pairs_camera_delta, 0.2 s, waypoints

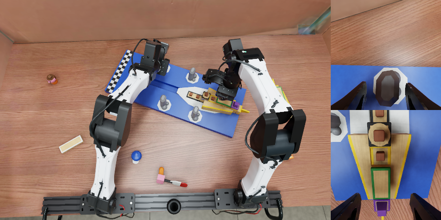R 233 -70 859, 0 32 95, 36 -88 30, 57. L -19 -215 969, 25 -36 90, 93 33 -12, 47. Camera 909, 0 -36 -93

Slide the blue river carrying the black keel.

R: position x=+0 y=+0 z=+0 rotation rx=+0.0 ry=+0.2 rz=+0.0 grip=+1 | L: position x=+15 y=+3 z=-3 rotation rx=+0.1 ry=+1.5 rz=+1.4 grip=-1
